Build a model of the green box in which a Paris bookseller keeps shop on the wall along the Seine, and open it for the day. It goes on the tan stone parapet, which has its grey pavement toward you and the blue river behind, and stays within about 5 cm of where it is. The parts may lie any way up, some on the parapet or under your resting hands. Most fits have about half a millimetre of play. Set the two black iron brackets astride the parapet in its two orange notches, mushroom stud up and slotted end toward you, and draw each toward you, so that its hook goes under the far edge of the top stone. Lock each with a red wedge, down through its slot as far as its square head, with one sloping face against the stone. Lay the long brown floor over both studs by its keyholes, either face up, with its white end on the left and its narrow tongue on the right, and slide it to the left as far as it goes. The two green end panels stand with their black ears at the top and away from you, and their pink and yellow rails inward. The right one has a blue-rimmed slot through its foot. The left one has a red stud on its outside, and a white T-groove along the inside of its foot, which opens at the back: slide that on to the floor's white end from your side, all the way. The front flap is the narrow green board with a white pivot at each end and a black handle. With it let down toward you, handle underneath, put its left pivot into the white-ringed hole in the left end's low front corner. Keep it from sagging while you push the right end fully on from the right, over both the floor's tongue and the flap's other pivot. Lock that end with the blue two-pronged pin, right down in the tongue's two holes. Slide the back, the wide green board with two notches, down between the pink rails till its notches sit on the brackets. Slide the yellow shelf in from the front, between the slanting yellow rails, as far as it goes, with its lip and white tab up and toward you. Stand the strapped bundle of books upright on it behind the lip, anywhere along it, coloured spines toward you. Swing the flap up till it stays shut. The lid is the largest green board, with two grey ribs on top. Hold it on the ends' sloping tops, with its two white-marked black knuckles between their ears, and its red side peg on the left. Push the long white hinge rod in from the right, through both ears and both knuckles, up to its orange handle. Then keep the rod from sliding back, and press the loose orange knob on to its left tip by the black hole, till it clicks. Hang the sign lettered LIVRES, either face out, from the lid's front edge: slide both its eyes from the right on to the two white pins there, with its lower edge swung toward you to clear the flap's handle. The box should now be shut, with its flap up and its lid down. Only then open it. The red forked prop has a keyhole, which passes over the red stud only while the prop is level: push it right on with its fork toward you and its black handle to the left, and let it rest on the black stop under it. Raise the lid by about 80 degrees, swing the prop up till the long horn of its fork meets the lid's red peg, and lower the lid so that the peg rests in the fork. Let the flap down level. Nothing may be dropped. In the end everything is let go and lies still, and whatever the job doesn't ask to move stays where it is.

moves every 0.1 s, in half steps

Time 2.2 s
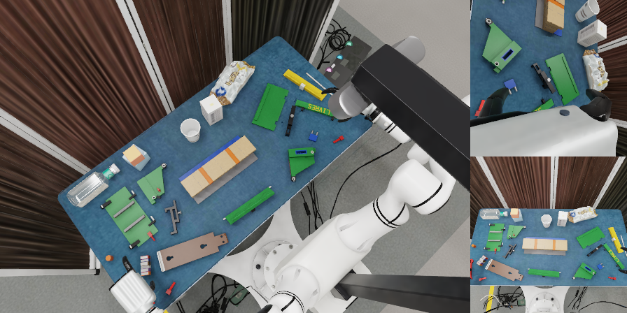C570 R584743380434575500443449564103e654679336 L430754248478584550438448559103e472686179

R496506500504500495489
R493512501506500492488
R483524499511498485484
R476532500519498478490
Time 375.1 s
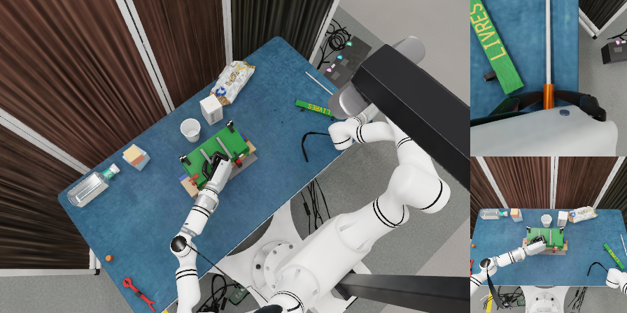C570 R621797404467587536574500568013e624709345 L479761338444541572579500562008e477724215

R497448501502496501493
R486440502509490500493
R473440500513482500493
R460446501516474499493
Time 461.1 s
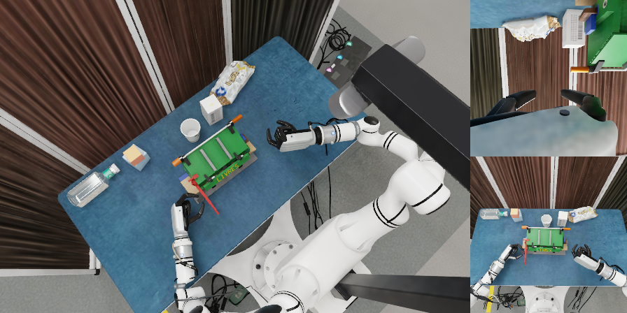C570 R534747363441528576421500439033e644722322 L473774305578501563437492578023e482729215

hold
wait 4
R487502494 L500502500498500499500
R477506487 L499506502495500497500
R455512474 L499512502494500495500
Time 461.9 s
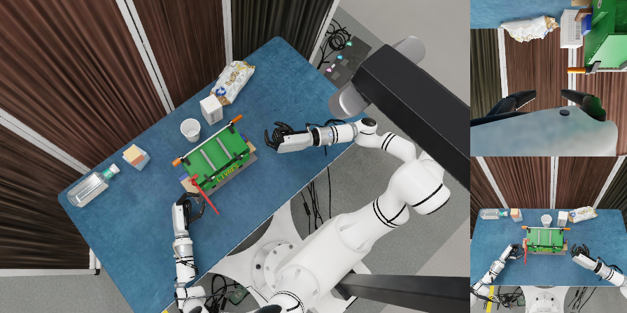C570 R531748361441528576421500439033e643723322 L473774306578500562438495578023e481728215

R441516465 L496514503492500494500
R454512471 L499512502494500495500
R456512472 L499510502494500495500
R446516470 L498512504494500495500
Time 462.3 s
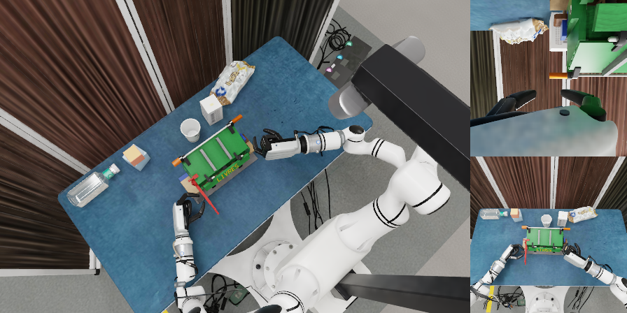C570 R521751356442528576421500439033e638727321 L473777307578500563437501578023e480727214

R440514463 L498512504494500495500
R441514465 L500510504493500497500
R439516464 L500510504491500496500
R442516463 L498510504492500494500
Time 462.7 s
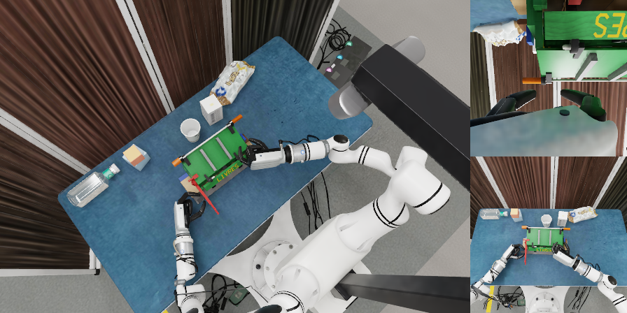C570 R509753348441527576421500439033e630732320 L473779308578500562438507578023e479726214

R449516471 L497510501495500496500
R455514478 L497506501496500498500
R461514484 L500506500
R470512488 L500504500496502498500
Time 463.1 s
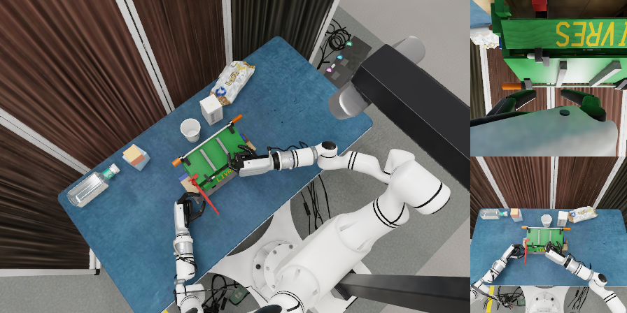C570 R501756344441528576421500439033e624734319 L473780308578500562438510578023e479726214

R483506494
R487504500e490494517 L502500501500500500473
R485506504e486492520 L504500502500500500473
R484512501 L504500502500500500493
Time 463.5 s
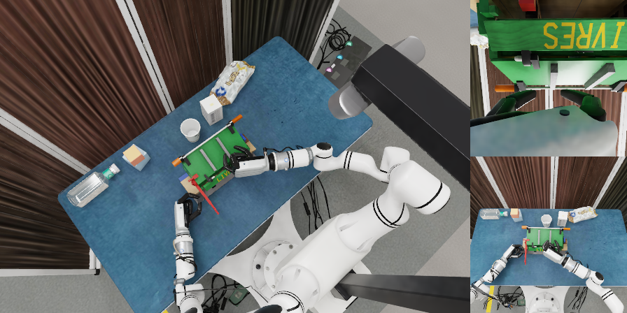C570 R498757344441527576421500439033e621734321 L473780308579500562438510578000e478725214

R486508502 L502500501
R486504502
R488504506 L501500503
R491504509 L503500504
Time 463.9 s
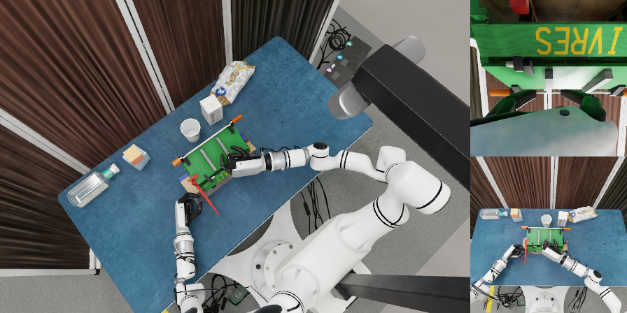C570 R495758345441528576421500439033e618734322 L474780308579500562438510578000e478725214

R495502506e494494513
Re497494510
hold
hold
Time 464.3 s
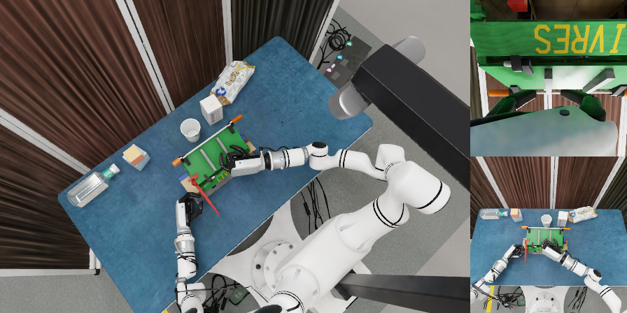C570 R495758345441527576421499439033e618734323 L474780309579500562438510578000e478726214

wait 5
R498500504
R497500505
R494502508
R492502512
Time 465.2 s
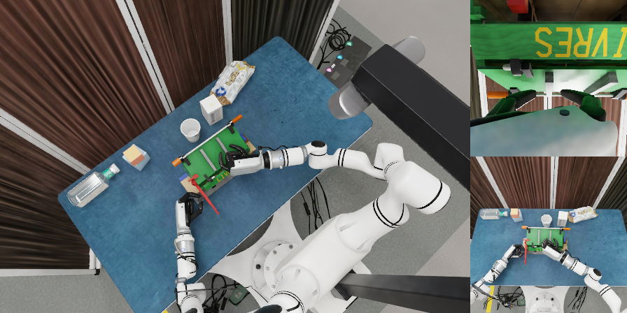C570 R494759346441528576421500439033e616733324 L474780309578500562438510578000e478725214

R494500508502498501500
R493498505
R492500507
R494500508
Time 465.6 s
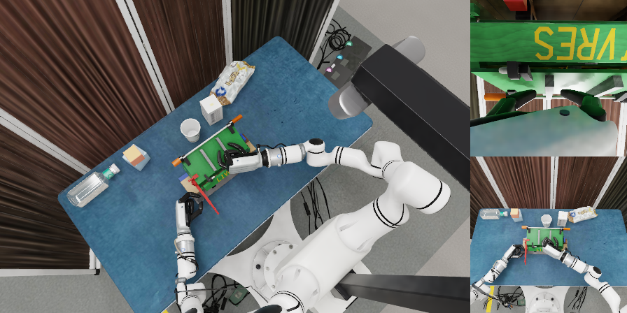C570 R493759348441527576421501438033e614733325 L474780309578500562438510578000e478725214

R496500505
hold
hold
hold
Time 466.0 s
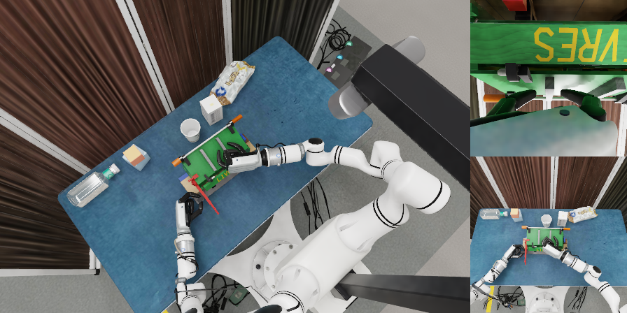C570 R492760348441527576421501438033e614733325 L474780309578500562438510578000e478725214

hold
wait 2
R499500502500500500482
R498500504500500500482
R498500504500500500489
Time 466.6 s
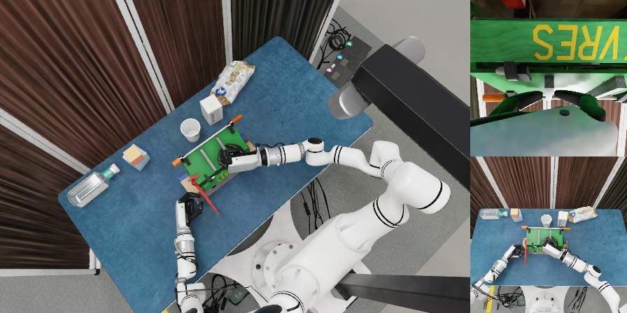C570 R492759349440527576421500438015e613733325 L474780309578500562438510578000e478725214

R498502504
R499502502500500500490
R499500502500500500492
hold
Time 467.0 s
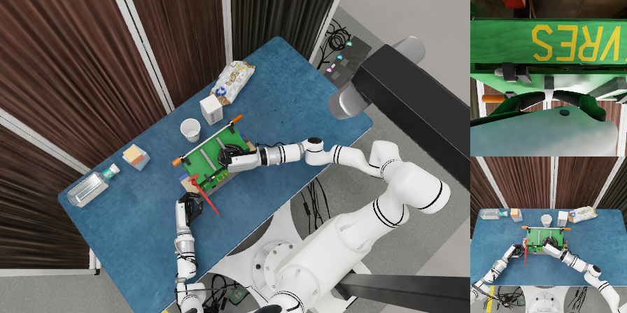C570 R492760349440527576422501438008e613733325 L474780309578500562438510578000e478725214

hold
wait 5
R501496498495500497498
R502494496490500493498
R504490497489500490498
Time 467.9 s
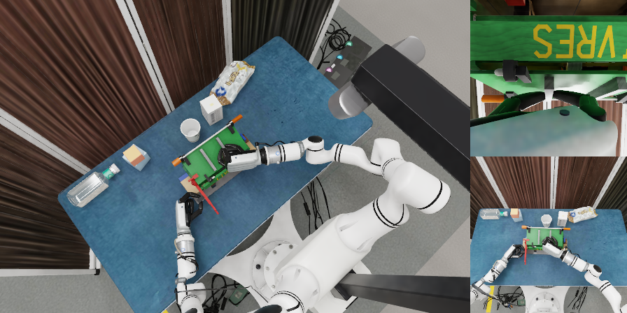C570 R492759349441533574421500438008e614731327 L474780309578500562438510578000e478725214

R504486495487500489498
R502488496489500490498
R500486496490500489498
R500484496486500487498
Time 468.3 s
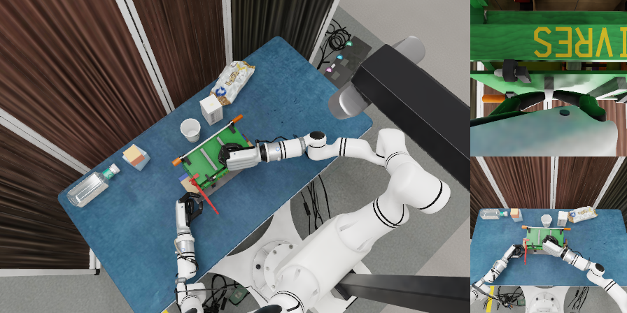C570 R493757348445545570421500439008e617726333 L474780309578500562438510578000e478725214

R500484496489500490498e505478522
R499484497487498489498e501474525
R500480500485498486498
R499484502490500489498
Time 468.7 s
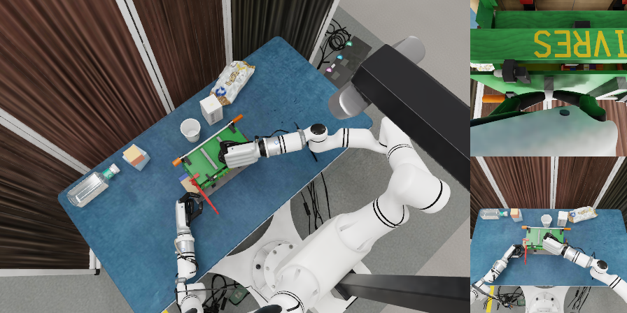C570 R493754348450558564421500438008e617719340 L474780309578500562438510578000e478725214

R498484499488500488498
R497484501479500483498
R497488501489498490498
R497488501490498489498
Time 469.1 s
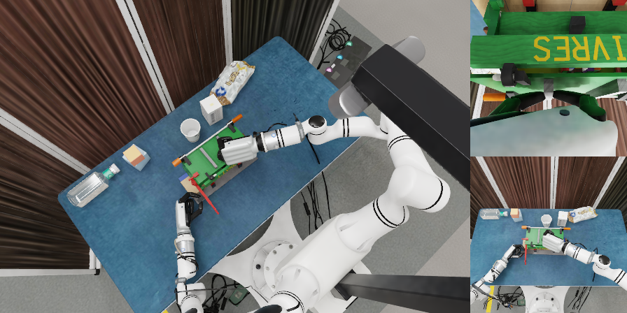C570 R493752348456570556421500438008e614709347 L474780309578500562438510578000e478725214

R497486501480500482498
R496482505476500480498e473436529
R495484506478498481498e471446519
R496484509483496481498
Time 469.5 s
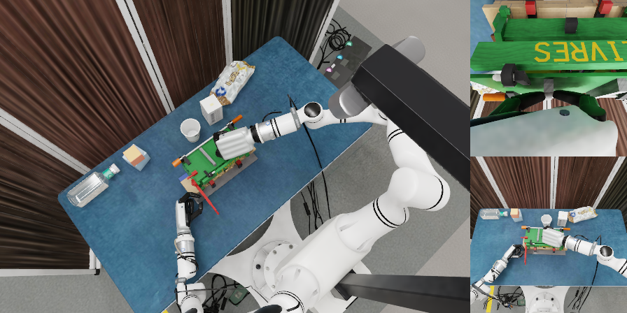C570 R492749348467585541421499438008e608696353 L474780309578500562438510578000e478725214

R496486509478498481498
R496486509478500481498
R493488510478500481498
R493488510476498480498e457482497
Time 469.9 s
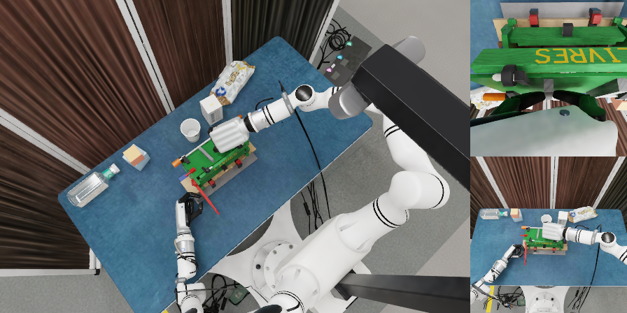C570 R491747349478594527421500438008e601686354 L474780309578500562438510578000e478725214

R494488513476498480498e452496493
R492488512478498481498
R491488509476500480498
R493492510481500484498
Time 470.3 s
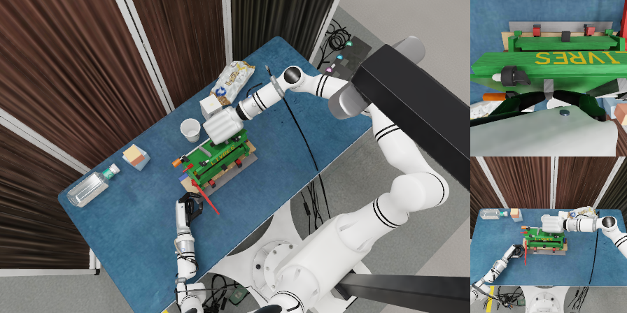C570 R490744351494600508422500438008e589684352 L474780309578500562438510578000e478725214

R494496508487500489498
R497498505494500495498
Re491510496
Re500510500
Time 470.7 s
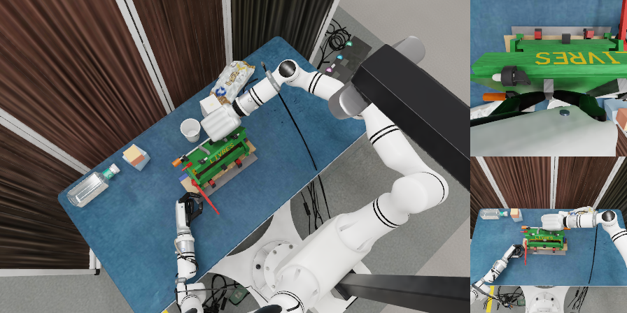C570 R490744352498600504422501438008e584684350 L474780309578500562438510578000e478725214

hold
hold
hold
hold
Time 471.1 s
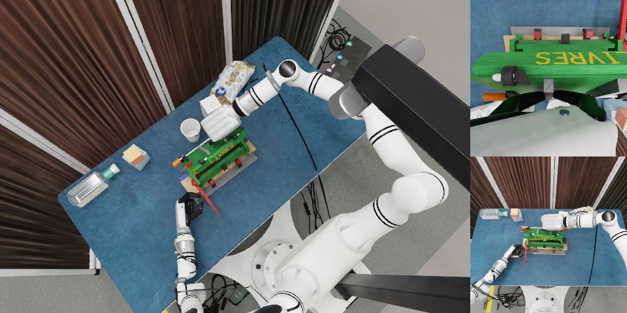C570 R490744352498600503422500438008e584685350 L474780309578500562438510578000e478725213

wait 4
L500498500498498499500
L499494497
L500490496495496493500
L501488494491494491500
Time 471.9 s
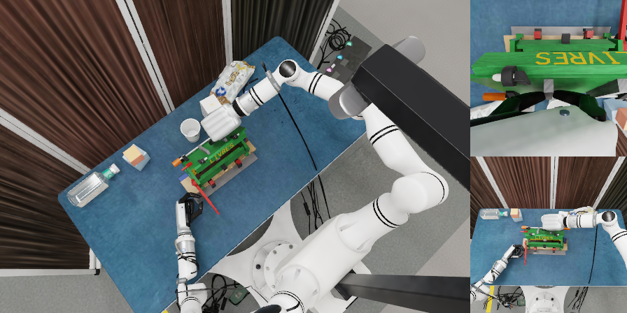C570 R490744352498600503422500438008e584685350 L475779308577500564437514576000e476723210

L503486495487494489500
L501488494485496489500
L503486495486496487500
L503486495485496489500
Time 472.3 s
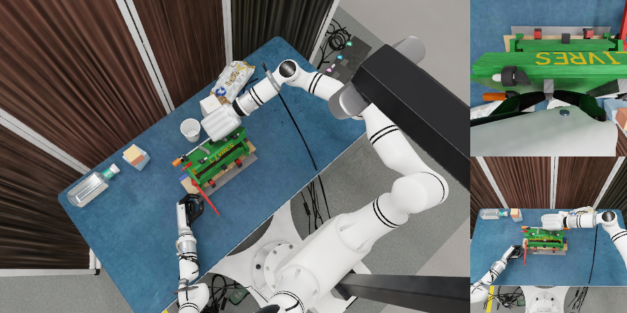C570 R490744352498600504422500438008e584685350 L475776307575500566436526573000e472717203

L502490496491496491500
L499488497491496491500
L502488496487496489500
L503486499489498490500
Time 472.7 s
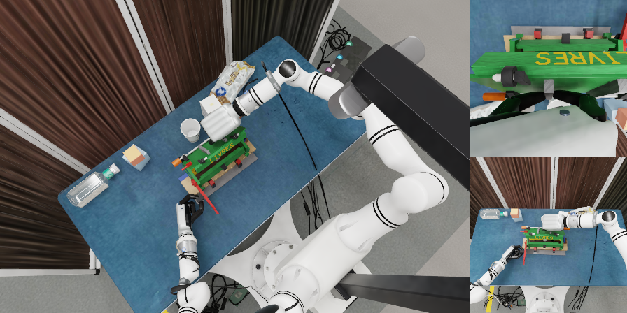C570 R490744352498600504422500438008e584685350 L475774307573500568436535569000e471712199

L503488499491498491500
L504490497493498492500
L502492496495498496500
L503498499
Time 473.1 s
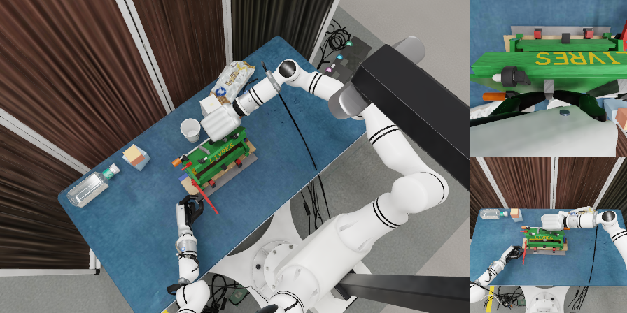C570 R490744352498600504422500438008e584685350 L475773306572501569437541566000e471710196

hold
L504498502
L504498500
hold
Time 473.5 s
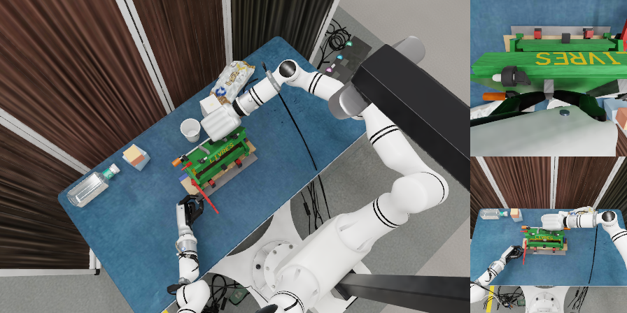C570 R490744352498600504422500438008e584685350 L475773307572500569437541566000e471710196

hold
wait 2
L500492500496498494500
L499486502492496489500
L496476503484494483500
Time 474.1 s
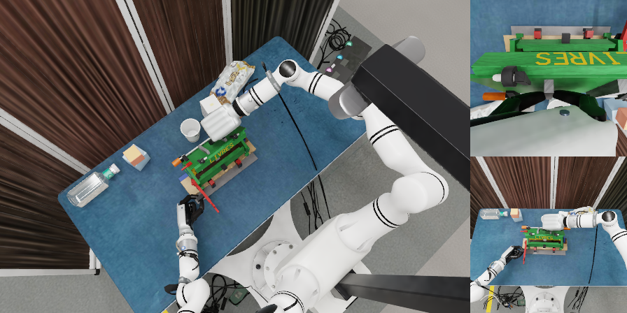C570 R490744352498600504422500438008e584685350 L476771307572502570438546563000e470707196

L494468504478492476500
L495460506476488466500
L492468507473488469500
L486474507473490474500
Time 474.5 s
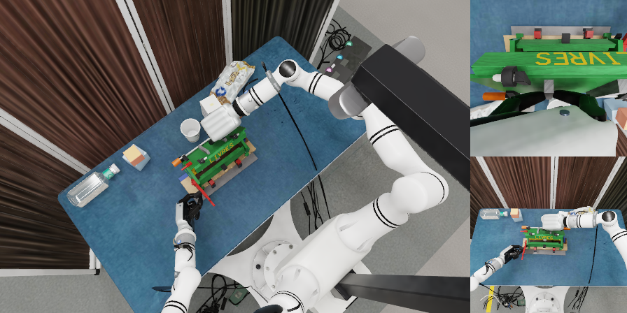C570 R490744352498600504422500438008e584685350 L475765308567499575445568550000e460690204

L486476507475492474500
L489478510476492475500
L489478513476492475500
L487480514477494474500
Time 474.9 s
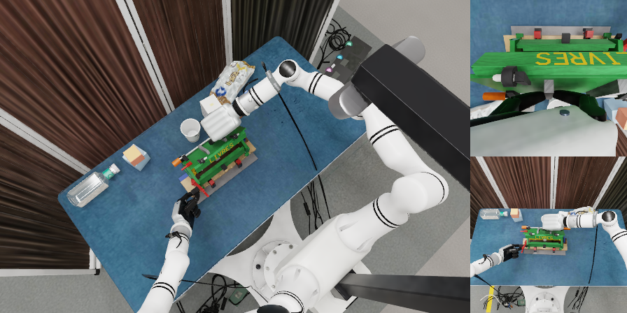C570 R490744352498600504422500438008e584685350 L473760310562499579458584534000e457672217

L481482516479494474500
L481484516479492474500
L485486517479492474500
L483488516479494474500
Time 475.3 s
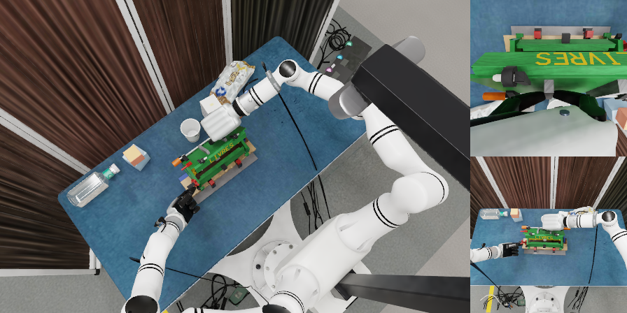C570 R490744352498600504422500438008e584685350 L470757314557499582474595518000e459664226

L484492515483494476500
L490496511489496486500e497514507
L497500510491498487500e496522500
L496500509491502487500
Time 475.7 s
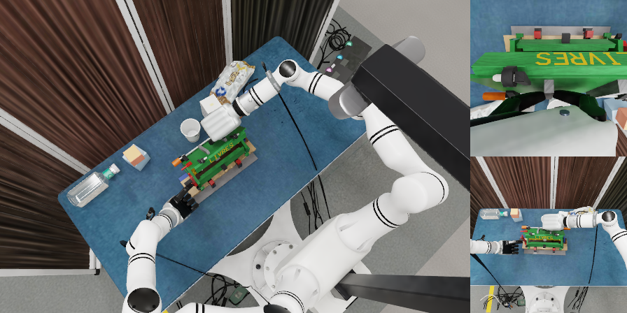C570 R490744352498600504422500438008e584685350 L467756316554500584486599509000e459665229

L494498508494498490500
L497498510494498490500
L497498512491496487500
L493500510493496488500e497524507
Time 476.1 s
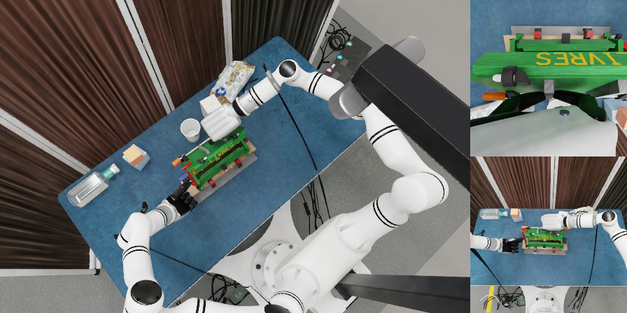C570 R490744352498600504422500438008e584685350 L466756318551500586494600503000e459667232

L497502505495498491500e497526501
hold
hold
hold
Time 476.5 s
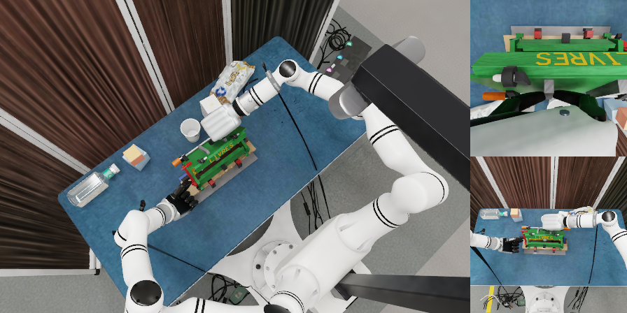C570 R490744352498600504422500438008e584685350 L466756318551500586497600502000e459670232

hold
L499500497
L500500496
R501502498504500502498 L503500490
R502502496506500505498 L502498487
R501502498505500504498 L501498489
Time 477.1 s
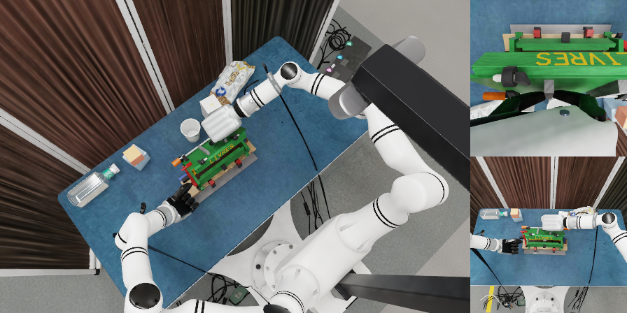C570 R490744352496600506422500438008e587685351 L467756316551500586497600502000e459669231

R504504497508500506498 L499498488
R504504495513500511498 L498498486
R504504495511500510498 L499498488
R502504496512500508498 L498498490
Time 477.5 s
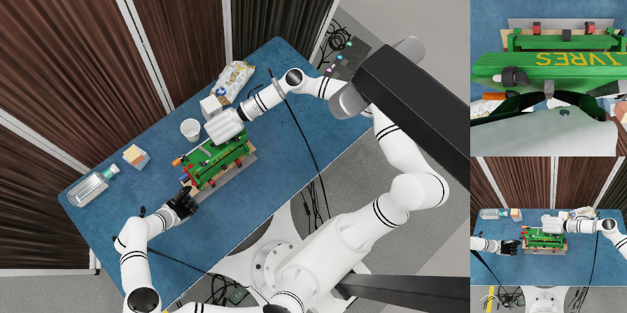C570 R490745351490599513422500438008e593686353 L466756314551500586497600502000e458668229

R503504495515500511498 L497498488
R504504495511500510498e530518503 L496498489
R504504497510500507498 L496498489
R500502496511500510498 L496498489e497504483
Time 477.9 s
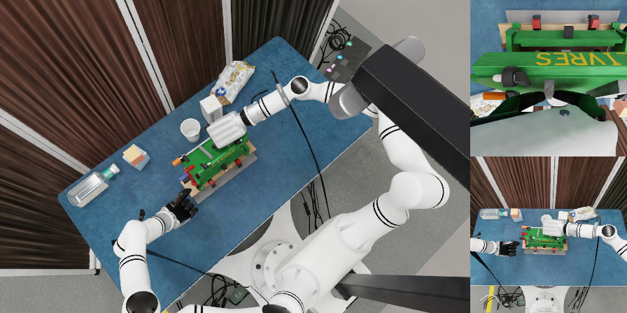C570 R491746350484597520422500438008e598689354 L466756312551500586497600502000e458668227

R500502496507500508498 L496498489
R503502499508500506498 L500498491
R503504499510500507498 L502498492
R504504497510500507498 L498498495
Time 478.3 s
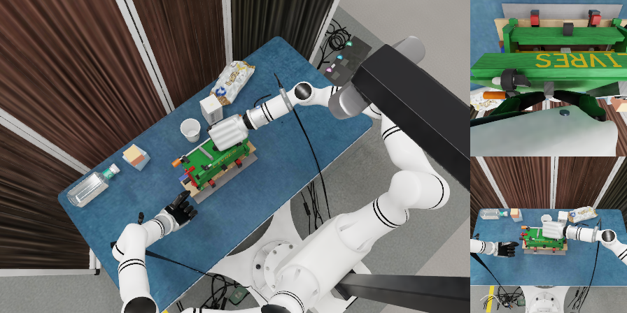C570 R491746350479594525422500438008e601691354 L466756310551500586497600502000e458669225

R504506497510500507498
R500500500500500500498 L500500500
R500500500500500500498
hold
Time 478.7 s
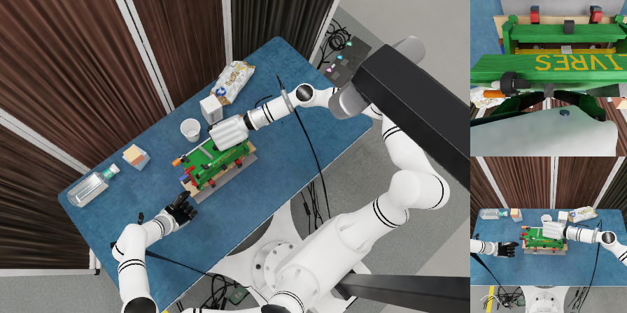C570 R491746350478594527422499438008e602692354 L466756310551500586497600502000e458669225

R502502496
hold
hold
hold
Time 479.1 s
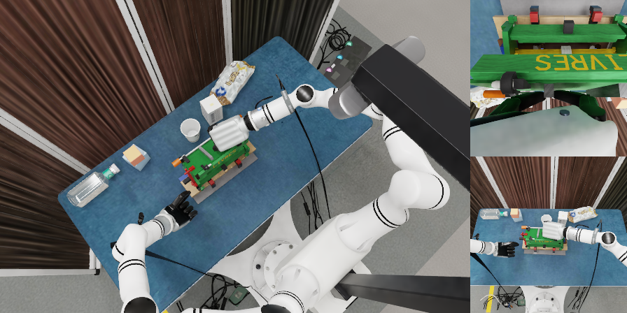C570 R491746350477593528422499438008e602692354 L466756310551500586497600502000e458669225

hold
hold
R501496498500500500525
R501492498500500500525
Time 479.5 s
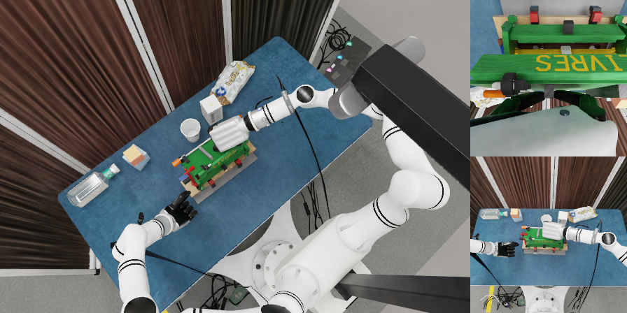C570 R491746350477593528422499438014e603692354 L466756310551500586497600502000e458669225

R500494500500500500514
R499498502500500500505
hold
hold
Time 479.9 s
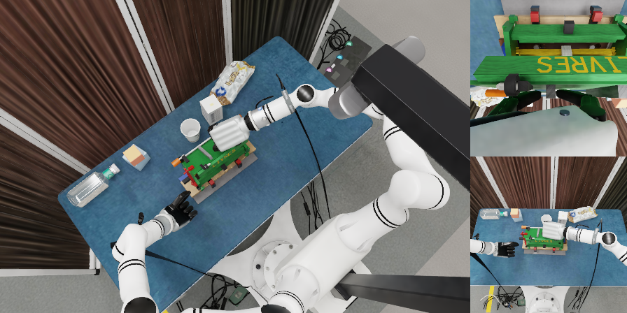C570 R491746350477593528422500438020e603691354 L466756310551500586497600502000e458669224

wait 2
R497490501 L505500498500496496514
R497484501 L513502495498492490507
R497470505 L527504491496486480506
R497462507 L535504488497482474500
